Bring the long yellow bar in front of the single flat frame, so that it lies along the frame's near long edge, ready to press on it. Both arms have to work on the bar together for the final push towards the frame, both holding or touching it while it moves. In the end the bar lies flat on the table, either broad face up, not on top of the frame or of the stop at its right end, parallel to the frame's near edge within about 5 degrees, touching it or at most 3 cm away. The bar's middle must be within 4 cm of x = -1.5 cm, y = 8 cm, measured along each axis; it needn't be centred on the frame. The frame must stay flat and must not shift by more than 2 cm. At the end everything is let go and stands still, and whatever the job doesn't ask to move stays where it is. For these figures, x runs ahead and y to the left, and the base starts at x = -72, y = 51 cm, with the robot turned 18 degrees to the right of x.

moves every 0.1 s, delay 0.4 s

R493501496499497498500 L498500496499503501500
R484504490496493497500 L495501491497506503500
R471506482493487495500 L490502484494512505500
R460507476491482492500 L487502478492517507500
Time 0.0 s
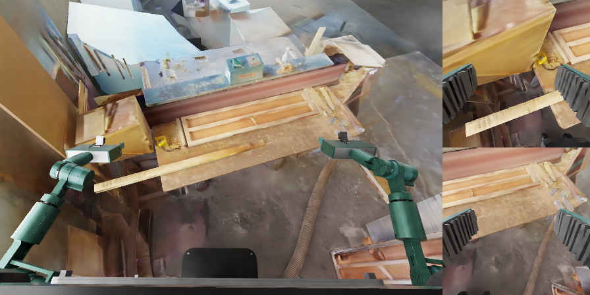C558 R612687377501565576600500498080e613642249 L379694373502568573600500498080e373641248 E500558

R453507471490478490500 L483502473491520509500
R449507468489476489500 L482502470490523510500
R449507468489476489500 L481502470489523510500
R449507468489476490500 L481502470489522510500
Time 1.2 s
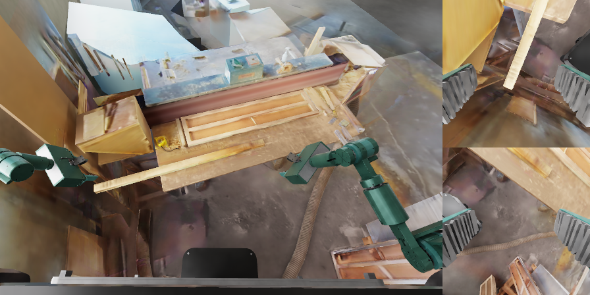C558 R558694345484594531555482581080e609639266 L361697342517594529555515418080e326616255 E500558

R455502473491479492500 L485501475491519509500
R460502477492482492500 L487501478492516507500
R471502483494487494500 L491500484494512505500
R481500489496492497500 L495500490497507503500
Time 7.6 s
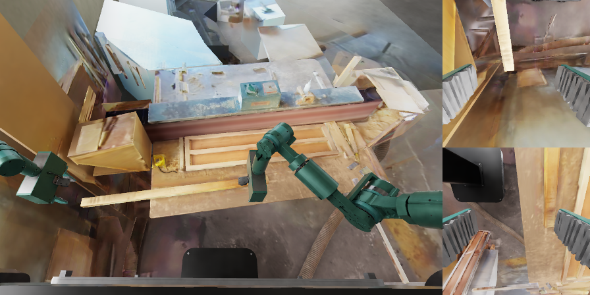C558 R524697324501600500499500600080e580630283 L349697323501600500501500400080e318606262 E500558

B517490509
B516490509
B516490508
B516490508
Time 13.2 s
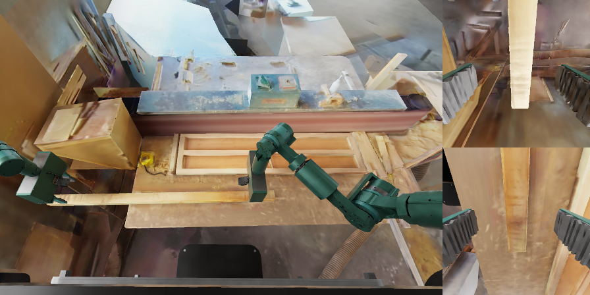C558 R524698324501600500499500600080e580631283 L348697323501600500501500400080e318606262 E500558

R500502500e501503500 L500502500e500503501
R500503500e500504500 L500503500e500503501
R500503500e500505500 L500503500e499504501
R500503500e501506501 L500503500e499504501
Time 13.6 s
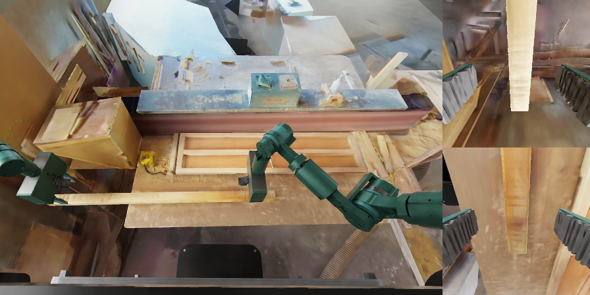C558 R524698324501600500499500600080e580630283 L349698322501600500501500400080e318606261 E500558

R500504499e500505500 L499503500e500504501
R500503500e500504500 L500502500e500503501
R500503500e500504500 L500503500e500504501
R500503500e501505500 L500503500e499504501
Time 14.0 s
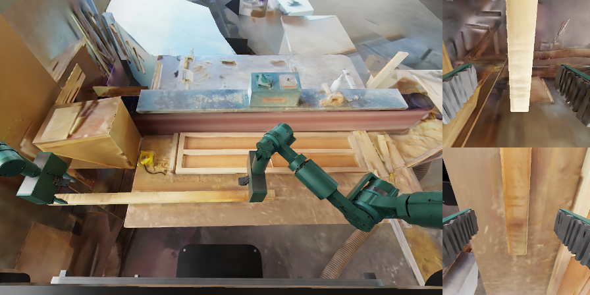C558 R524698324501600500499500600080e580630283 L349698322501600500501500400080e318606261 E500558

R500503500e500506501 L500503500e499504502
R501504500e500505500 L500504501e500504501
R500502500e500504500 L500503500e500503501
R500502500e500504501 L500502500e500503501
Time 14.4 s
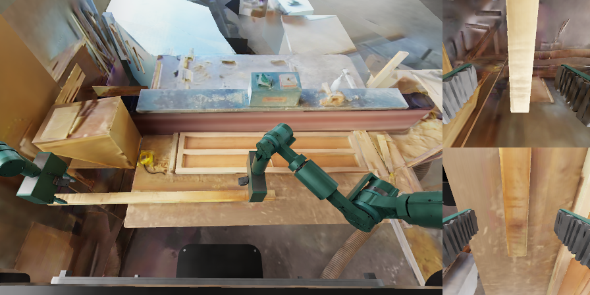C558 R524698324501600500499500600080e580630283 L349698322501600500501500400080e318606261 E500558

Re501504501 Le499503501
Re500504501 Le499502501
Re500504501 Le499502501
Re500504501 Le499502502
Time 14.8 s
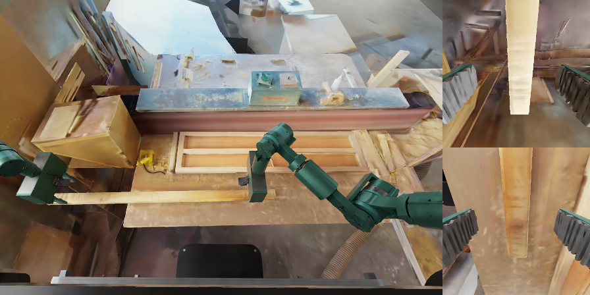C558 R524698324501600500499500600080e580630283 L348698322501600500501500400080e318606261 E500558

Re500504501 Le499502502
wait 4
R500508500 L500508499
R500515500 L500515498
R500517499 L501517498
R500517500501499500500 L501517497
R500514500 L500515497
R500512500 L500513497
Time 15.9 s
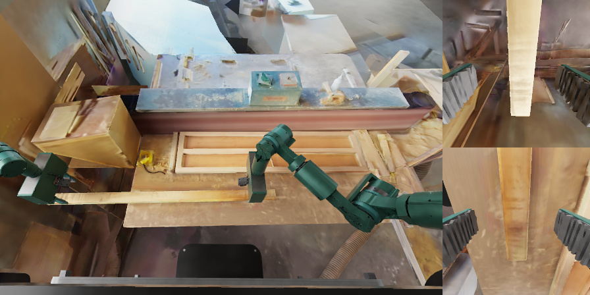C558 R524701325501600500499500600080e580631283 L348701322501600500501500400080e319607261 E500558

R500511500 L500511498499499501500
R500510500 L500510498
R500509500 L501508499
R500507500 L501507500
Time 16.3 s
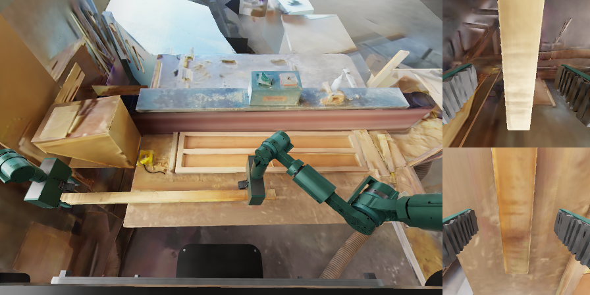C558 R524707325501600501499499600080e580631282 L348707321501600500501500400080e321610261 E500558

R500505500500499500480 L500505500500500500480
R500503500500499500480 L500504500500500499480
R500502500500500500460 L500502501500500500460
R500501500500500500460 L500501500500500500460
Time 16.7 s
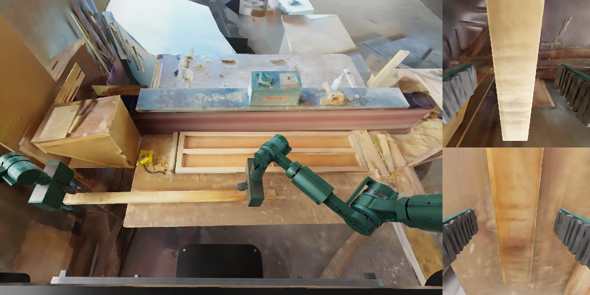C558 R524711325501600501498499600080e580631281 L348711320500600499502499400080e322611261 E500558

R500500500500500500460 L500500500501500500460
R500500500500500500460 L500500500500500500460
R500501500500501500460 L500501500500500500461
R500501500500501500460 L501501500500500500461
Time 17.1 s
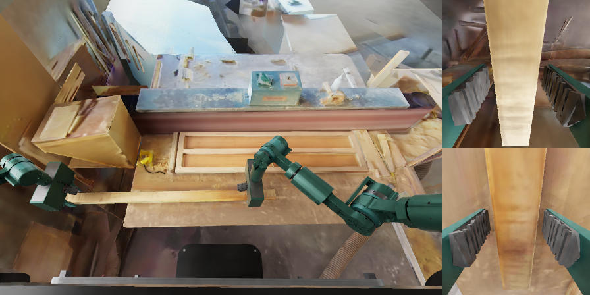C558 R524712325501600501498499600042e579631281 L348712321500600499502499400042e323612261 E500558

R499500500500500500460 L500500500500500500461
hold
hold
hold
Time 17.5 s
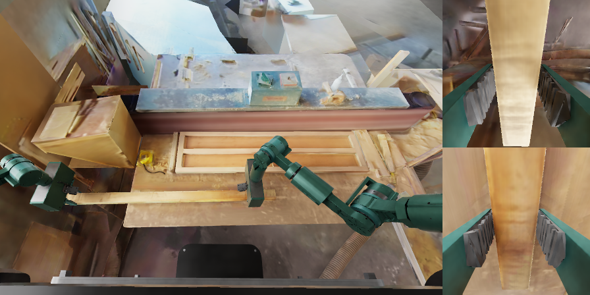C558 R524712325501600501497499600041e580631281 L348712320500600499502499400041e323612261 E500558

hold
R500498500 L500497500
R500494499 L500494500
R508490500 L508490501
R515487501 L515487502
R529488502 L528488503
R542490503 L541490504
R554496504 L553494506
R561500504 L559498507
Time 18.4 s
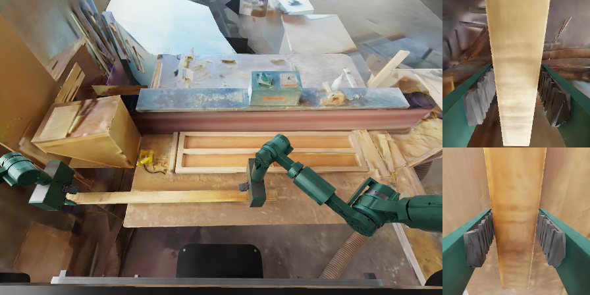C558 R527708324501600501497500600041e584632281 L351708320500600499501499400041e324613262 E500558

R564501504 L563500507
R565501504 L564499508
R566501504500501499490 L564499507
R565500504 L565499507
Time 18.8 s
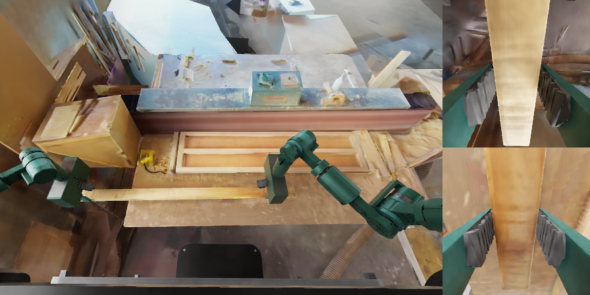C558 R548705326501600501497499600041e601634280 L372705322500600499501499400041e333619267 E500558

R564500504 L565499507
R565501504 L565499507500500499490
R566501504 L565500507
R565501504 L565500507
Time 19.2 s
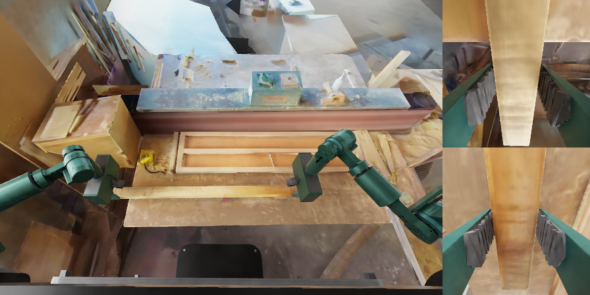C558 R575704327501600501498500600041e623633276 L400705325500600499501499400041e351628276 E500558

R562504503 L562502507
R559506503 L559505506
R551508503 L551508505e548498507
R543510503 L543509504e543497504
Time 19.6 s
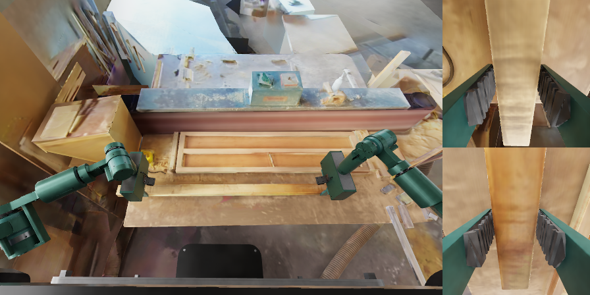C558 R603705329501600501498500600041e643627272 L427705327500600499500499400041e373631284 E500558

R529511501 L530509502
R518510501 L519508502
R508507501 L509506501
R501505500 L503505500
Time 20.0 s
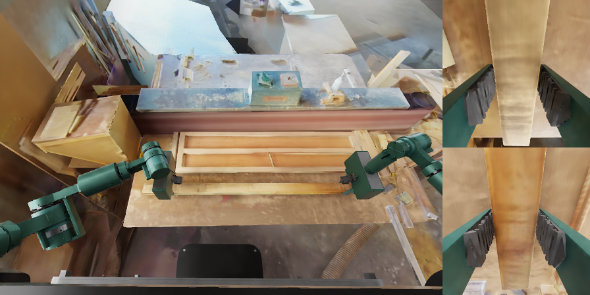C558 R625708330501600501499499600041e654620268 L449708330500600500500500400041e392631288 E500558

R500502500 L500503500
hold
hold
hold
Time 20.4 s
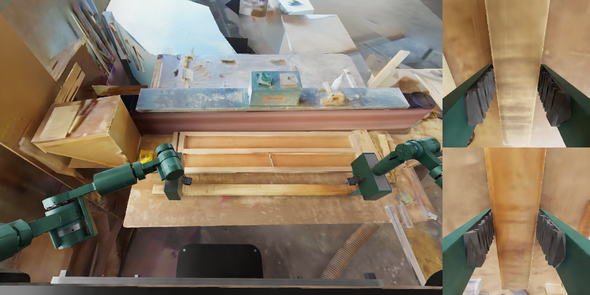C558 R629711330501600501499499600041e656619267 L454711330500600500499500400041e399630289 E500558

R500501504 L500500503
R500500507 L500500506
R500500511 L500500510
R500500514 L501500512
R500500515 L500499513
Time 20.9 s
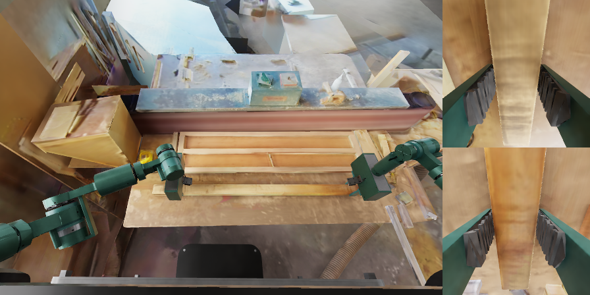C558 R629711331501600500499500600041e656619268 L453711330500600499500499400041e399630289 E500558

R499500515 L500499514
R499500514 L500500513
R499500513 L500500511
R499500510 L501500508
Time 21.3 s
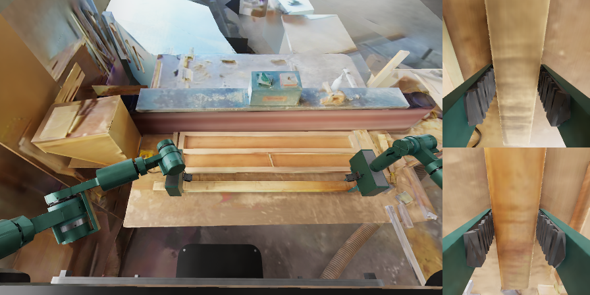C558 R629711336501600501499499600041e654620271 L453711335500600500500500400041e400628292 E500558

R500500506 L501500505
R500500503 L500500502
hold
hold
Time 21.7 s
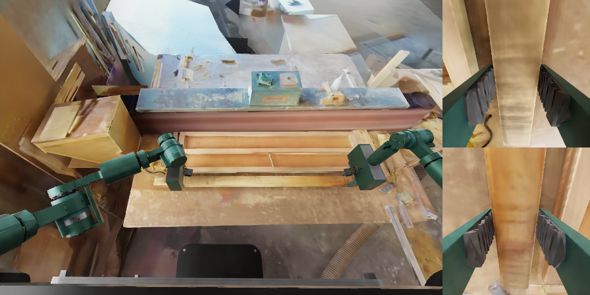C558 R629711341501600501498499600041e651620275 L453711340500600500500500400041e402626294 E500558

hold
R500501500500500500514 L500501500500500500514
R500500500500500500511 L500501500500500500511
R500500500500500500508 L500500500500500500508
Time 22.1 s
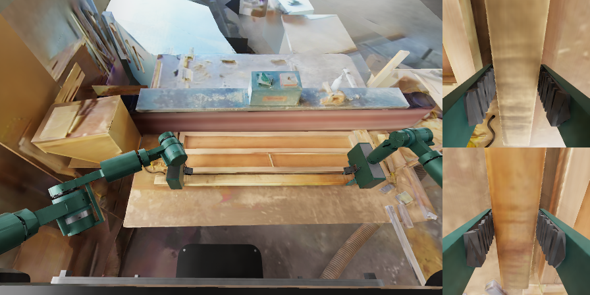C558 R630711342501600501498499600041e651620276 L454711340500600500500500400041e403625295 E500558

hold
hold
hold
R500495500 L500495500
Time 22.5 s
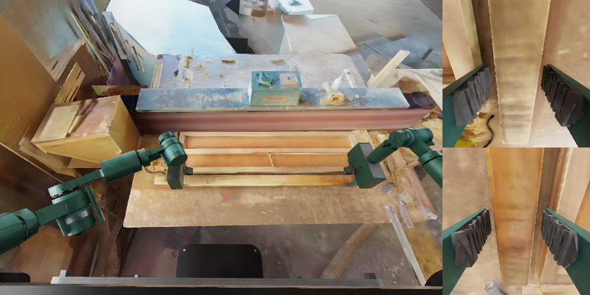C558 R630711342501600501498499600052e651620276 L454711340500600499502499400052e403625295 E500558

R500490501 L500490500
R500480501 L500480500
R500471500 L500471500
R501465495500500500528 L500465496500500500529
R501462491500500500528 L500462492500500500529
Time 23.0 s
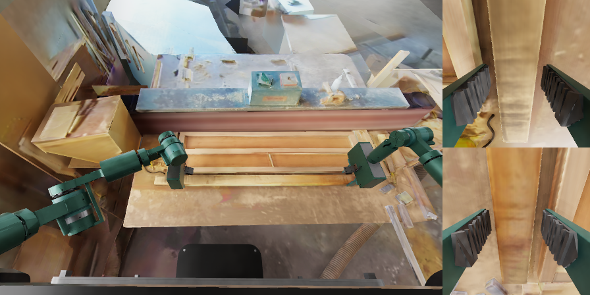C558 R630709342501600501498499600052e652619276 L455709340501600499500499400052e402625295 E500558

R502466486500500500519 L499467487500500500519
R502471482500500500508 L500471483500500500508
R501481484 L500480485
R501489487 L500489488
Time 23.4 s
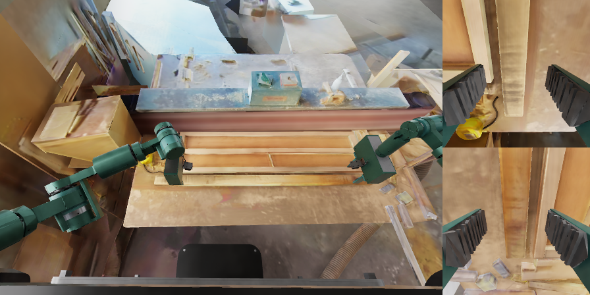C558 R629694340501600501499499600072e658614275 L455694338501600499500499400073e400625297 E500558

R501495493 L499495494
R501499498
hold
hold
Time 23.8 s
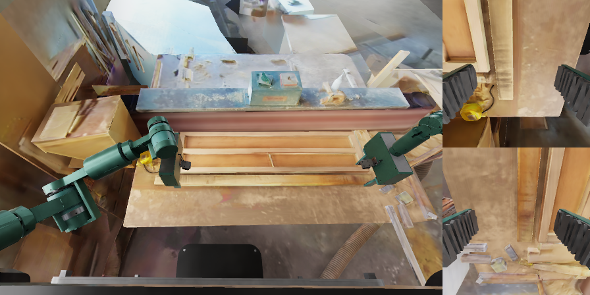C558 R629684334501600501499499600080e664610273 L455684332501600499500499400080e399625296 E500558

hold
hold
hold
hold
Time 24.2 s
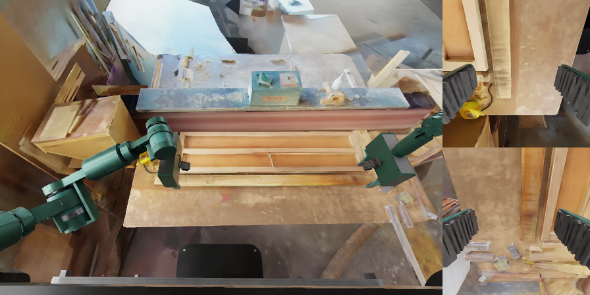C558 R630684333501600501499499600080e664609272 L455684332501600499500499400080e399626296 E500558

hold
hold
hold
hold
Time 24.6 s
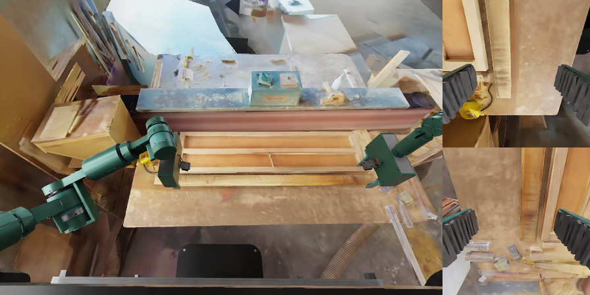C558 R630684333501600501499499600080e664609272 L455684332501600499500499400080e399626296 E500558

hold
hold
hold
hold
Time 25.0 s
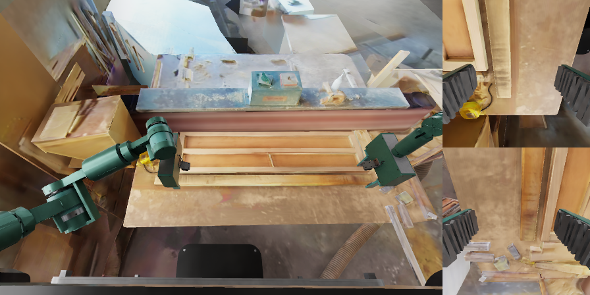C558 R630684333501600501499499600080e664609272 L455684332501600499500499400080e399626296 E500558

done
